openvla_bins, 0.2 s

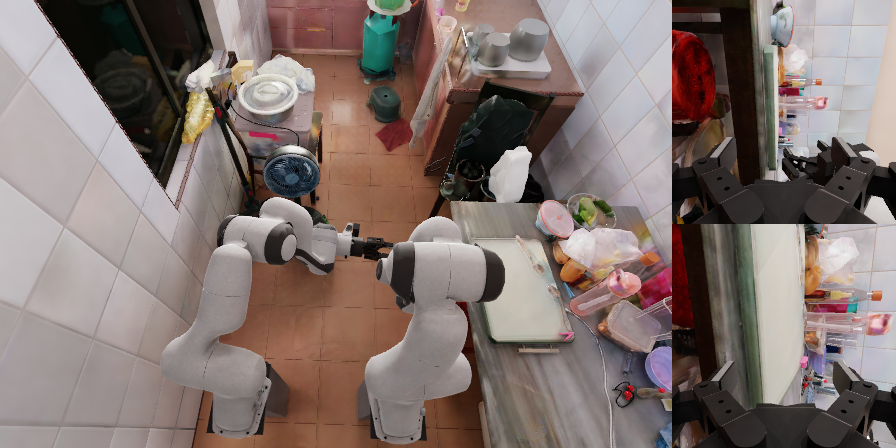R 443 217 1222, 93 21 30, 36 -46 -81, 85. L 210 105 1341, 99 13 -5, 2 -51 -86, 85. Camera 1259, 2 -51 -86

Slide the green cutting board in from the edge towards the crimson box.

128 128 128 127 128 128 254 128 128 129 128 128 128 255
